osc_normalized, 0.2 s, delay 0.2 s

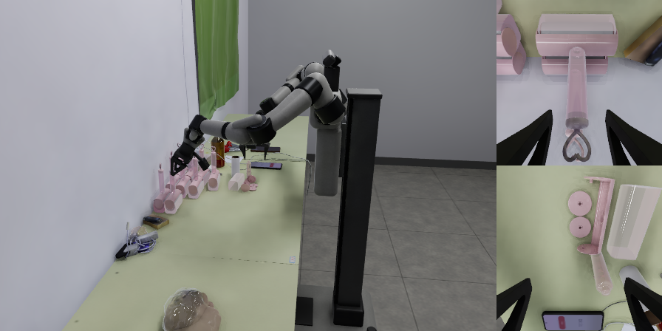R 306 -182 138, -1 -1 -100, 100 -2 -1, 89. L 587 122 168, 50 2 -86, -3 100 1, 50. Camera 28 1791 825, 14 -93 -34, -99 -15 0

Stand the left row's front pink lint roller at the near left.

[0.000, 0.000, 0.000, 0.000, 0.000, 0.000, -0.98, 0.030, -0.004, -0.044, 0.000, 0.000, 0.000, -0.11]
